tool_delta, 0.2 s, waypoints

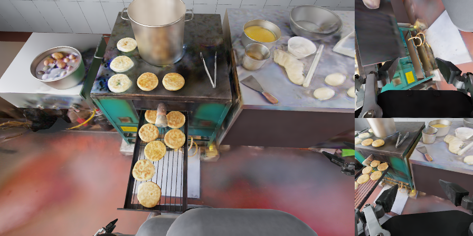R 513 530 176, -30 60 74, 93 0 37, 88. L -301 961 -63, 55 52 66, -33 86 -40, 76. Camera 948, 0 88 48, 100 0 0

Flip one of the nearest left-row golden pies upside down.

R504498511502501501500 L500500500500500500501
